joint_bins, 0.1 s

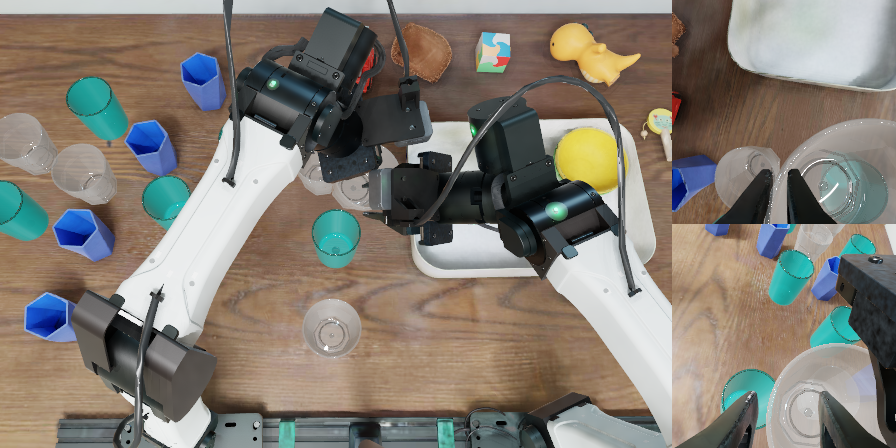R joints 24 79 67 -35 -43 -60, 280 -1 271, 19 82 -54, 94 1 34, 31. L joints -30 105 108 -68 14 48, 356 4 259, 24 -41 -88, -96 -20 -17, 9. Camera 35 51 906, 32 -1 -95, -1 -100 1

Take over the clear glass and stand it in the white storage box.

131 130 127 134 131 131 85 128 128 128 128 128 128 0
